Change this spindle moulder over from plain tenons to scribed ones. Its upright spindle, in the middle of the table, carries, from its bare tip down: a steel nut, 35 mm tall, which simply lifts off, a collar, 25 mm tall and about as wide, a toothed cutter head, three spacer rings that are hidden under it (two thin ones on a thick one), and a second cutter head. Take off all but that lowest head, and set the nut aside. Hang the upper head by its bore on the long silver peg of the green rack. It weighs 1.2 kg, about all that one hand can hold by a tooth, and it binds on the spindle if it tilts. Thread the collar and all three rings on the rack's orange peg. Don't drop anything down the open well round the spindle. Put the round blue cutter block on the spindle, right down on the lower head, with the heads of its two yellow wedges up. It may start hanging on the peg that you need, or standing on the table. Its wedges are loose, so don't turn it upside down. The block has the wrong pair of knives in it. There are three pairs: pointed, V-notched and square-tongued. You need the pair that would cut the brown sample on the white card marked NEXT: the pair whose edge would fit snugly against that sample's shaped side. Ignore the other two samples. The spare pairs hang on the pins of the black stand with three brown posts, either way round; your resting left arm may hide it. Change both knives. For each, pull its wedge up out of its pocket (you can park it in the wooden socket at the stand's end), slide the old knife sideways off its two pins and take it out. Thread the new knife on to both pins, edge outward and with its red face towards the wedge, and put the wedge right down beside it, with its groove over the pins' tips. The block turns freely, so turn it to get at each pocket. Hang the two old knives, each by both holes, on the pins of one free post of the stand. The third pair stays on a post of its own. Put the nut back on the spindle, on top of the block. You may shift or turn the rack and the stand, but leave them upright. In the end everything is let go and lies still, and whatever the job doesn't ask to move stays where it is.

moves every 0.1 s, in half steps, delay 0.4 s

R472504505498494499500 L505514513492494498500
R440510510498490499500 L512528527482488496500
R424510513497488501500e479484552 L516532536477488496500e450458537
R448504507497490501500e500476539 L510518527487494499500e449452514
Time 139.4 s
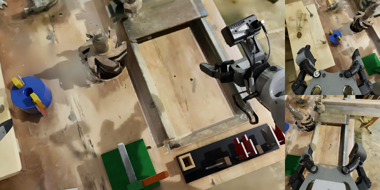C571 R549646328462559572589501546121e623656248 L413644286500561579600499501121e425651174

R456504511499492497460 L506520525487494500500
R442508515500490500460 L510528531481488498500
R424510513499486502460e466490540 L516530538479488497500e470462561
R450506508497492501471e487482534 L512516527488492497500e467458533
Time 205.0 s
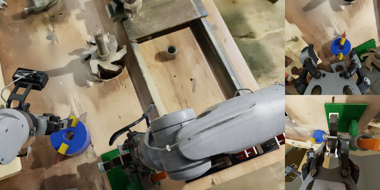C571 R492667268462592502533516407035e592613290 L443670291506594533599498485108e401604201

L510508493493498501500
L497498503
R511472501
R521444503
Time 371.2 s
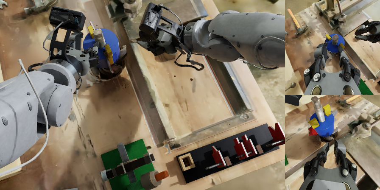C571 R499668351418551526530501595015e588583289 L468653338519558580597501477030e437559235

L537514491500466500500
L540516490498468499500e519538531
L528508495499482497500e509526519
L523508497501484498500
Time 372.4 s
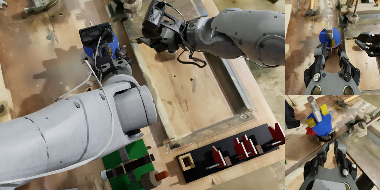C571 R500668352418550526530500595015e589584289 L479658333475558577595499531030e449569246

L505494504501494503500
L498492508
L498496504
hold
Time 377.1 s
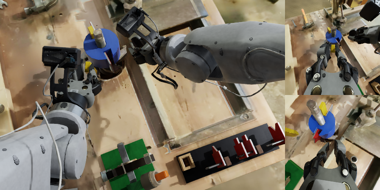C571 R493667342440567543562505578015e582572285 L467649319510545588599497490013e441551230

R480492482496512494500e479504497 L477530487504516500490
R487496485493518492500 L484526486507520499490
R479496479492516494500 L476530485504516500490
R483498484496512494500 L482524487504512500490
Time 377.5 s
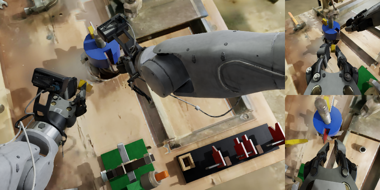C571 R487667334456576547576504564015e573569283 L462660312530541586594499467013e433559232

R491500491497506497500 L487512494502506501490e484516497
R492500490497506497500 L494504499e487506494
R493498490495510496500 L498494504
R488498488495510496500 L500494504
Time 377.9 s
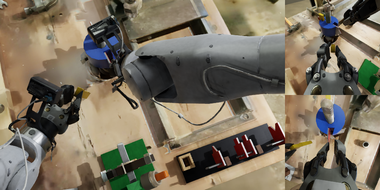C571 R484665331465580548583503555015e569570282 L459666309542538583589500455012e430565234

R489498491497510497500 L501494503
R490500489497508497500 L501494503
R490500489495508496500 L499496502
R493498492497508497500e472492485
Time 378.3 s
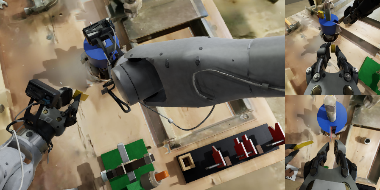C571 R483665329470582548586502551015e565570281 L458667308543538582589500454012e429567234

R494498495e480490486
R498496504
R502498505
R502498505
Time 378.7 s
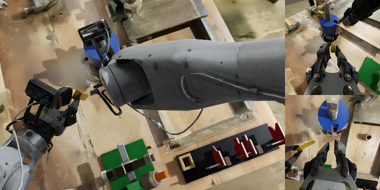C571 R481665327475585547589501545015e562570280 L458667308543538582589500454012e429567234

hold
hold
hold
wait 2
R498516508
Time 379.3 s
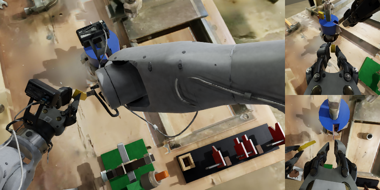C571 R481665326476585548590500544015e560569278 L458667309543538582589500454012e429567234

R496532518
R498540519
R498536514498498499500
R497524507
R498520505
R495518506
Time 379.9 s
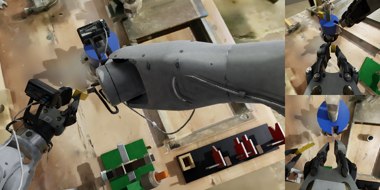C571 R480668329476584548590500544015e559572279 L458667309543538582589500454012e429567234

R498518505
R499510502500500500484
R499506497500500500484
R499502497500500500494
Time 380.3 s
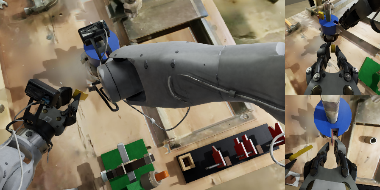C571 R479672331476585548589501545015e557575280 L458667309543538582589500454012e429567234

hold
hold
hold
R503502499496498498496
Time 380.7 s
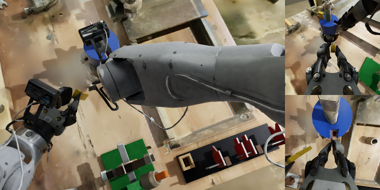C571 R479674332476585548590500545005e556576280 L458667309543538582589500454012e429567234

R506500501493498497496
R509498504495500498496
R511500505
R513502506
R515502507
R513502506
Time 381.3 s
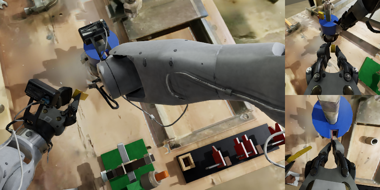C571 R479674332476586545589501545005e557576280 L458667309543538582589500454012e429567234

R507500503
R504498502
hold
hold
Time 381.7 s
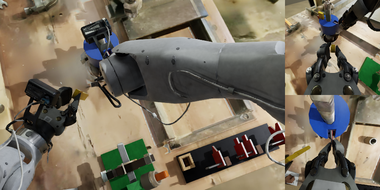C571 R481674333477586545589501545005e557576280 L458667309543538582589500454012e429567234

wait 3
R507492485
R512484468
R520464456
R525450454
R529450460500486500496
R530460463500470500496
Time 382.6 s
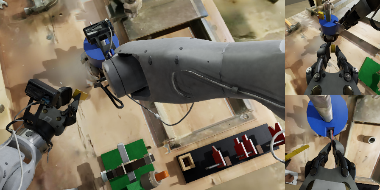C571 R483673331477586545589500545005e559574280 L458667309543538582589500454012e429567234

R533478471500462500496
R531490475502462501496
R531496477502462501496
R529496476500462500496
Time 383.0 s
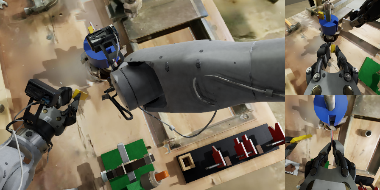C571 R487665322474587543586501552005e566565278 L458667309543538582589500454012e429567234

R530496478500464500496
R528496478500464500496
R529496476500462500496
R528496478499462502496
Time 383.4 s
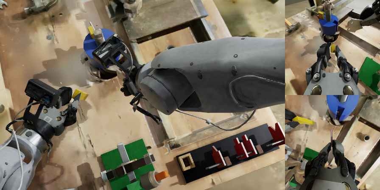C571 R492663316462586534567501575005e575559277 L458667309543538582589500454012e429567234

R528496478499464502496
R527496479502464501496
R523496478502462501496
R523496478499462502496e534506502
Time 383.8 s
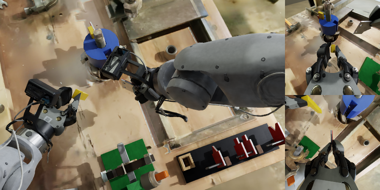C571 R497662311453586521542501591005e583556275 L458667309543538582589500454012e429567234

R525496479499464502496e535508505
R525496479499464502496
R523498478501462503496
R523496480501464503496
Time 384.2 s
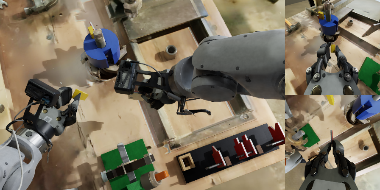C571 R502662305449586507514501599005e588555275 L458667309543538582589500454012e429567234

R523496480499464502496
R521496479501462503496
R520496481501462503496
R519496478499464502496
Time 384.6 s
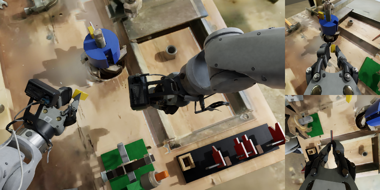C571 R508662299449585492485501599005e594557276 L458667309543538582589500454012e429567234

R519494478501464503496
R520496476501462503496
R519494478501462503496
R517496477501462503496
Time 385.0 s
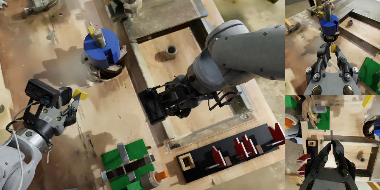C571 R513661294453585478458500591005e597559276 L458667309543538582589500454012e429567234

R517494477500462504496
R518496475498462504496
R518496475498464504496e501512507
R516496474499464502496e481488498
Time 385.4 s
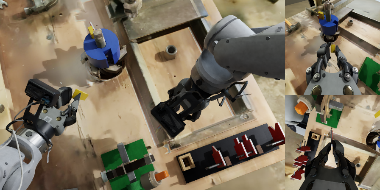C571 R518661289461586467434499575005e601562278 L458667309543538582589500454012e429567234

R522496477503460499496
R522496477502460501496
R521496474501462503496
R521498474502462501496e474482495
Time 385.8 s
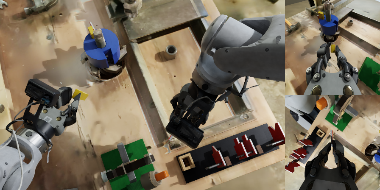C571 R523660283470585456415498553005e603566280 L458667309543538582589500454012e429567234

R520496472499460502496e463470490
R525496474501458498496
R525498474503460499496
R521498472502460501496e458466481
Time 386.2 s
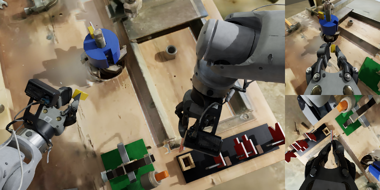C571 R528660280482586452405497530005e601565280 L458667309543538582589500454012e429567234

R522496471500460500496e454460477
R529498476503460497496
R522518477503464499496
R514532478500470500496
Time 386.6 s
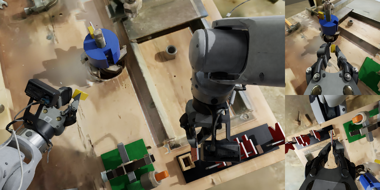C571 R533659274497586449400495498005e595560278 L458667309543538582589500454012e429567234

R511528481498480499496
R503526488498492499496
R498526495
R497524497
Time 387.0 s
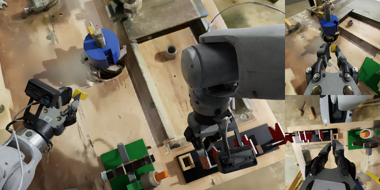C571 R538661270510587452404495472005e589556275 L458667309543538582589500454012e429567234

R498518499
R498516499
R498514499
R498514499
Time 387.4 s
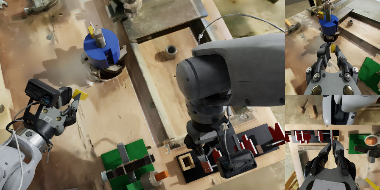C571 R539666268513587452406496467005e586558277 L458667309543538582589500454012e429567234

R498514499
R499514497
R498508499
R498504499e490496498
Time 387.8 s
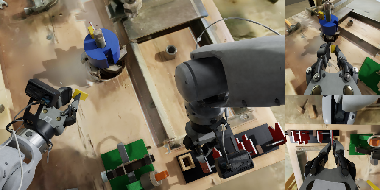C571 R539668268513587452406496467005e586560278 L458667309543538582589500454012e429567234

Re491494496
hold
hold
hold
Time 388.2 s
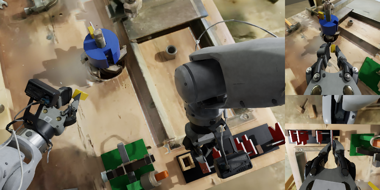C571 R539671268513587452406495467005e585561279 L458667309543538582589500454012e429567234

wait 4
R500504500
R500510500
R501510498
R503512499
R502512501
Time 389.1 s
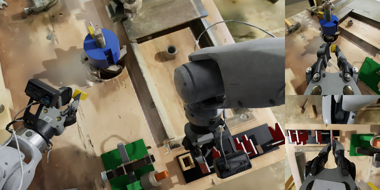C571 R538671268513587452406495467005e584561279 L458667309543538582589500454012e429567234

R503512499
R503512499
R503512499
R502510501
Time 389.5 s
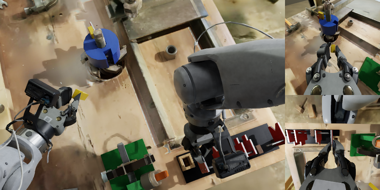C571 R538673268513587452406495467005e583562280 L458667309543538582589500454012e429567234

R502512501
R502514501
R503512499
R506506501
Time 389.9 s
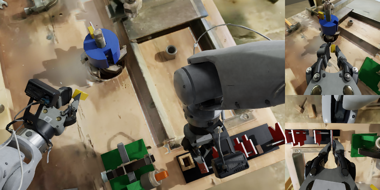C571 R539675268513587452406495467005e583563280 L458667309543538582589500454012e429567234

R510502502
R510502502
R510500502
R513500501
